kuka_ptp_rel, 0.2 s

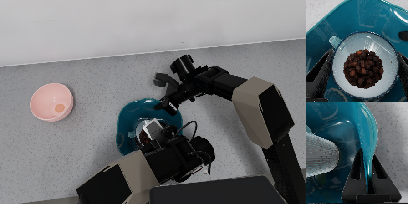R joints 28 139 -111 34 36 -29, 395 6 65, -8 72 -68, 88 -27 -38, 8. L joints -67 133 -105 65 60 -105, 293 46 118, 71 43 -56, 53 -85 2, 84. Camera 130 44 728, 39 -4 -92, -10 -100 0

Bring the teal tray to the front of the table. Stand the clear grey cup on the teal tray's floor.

R: GRIP(0.0)
L: PTP_REL {A1 0.04, A2 -0.07, A3 0.02, A4 0.02, A5 0.00, A6 0.07}
L: GRIP(73.4)
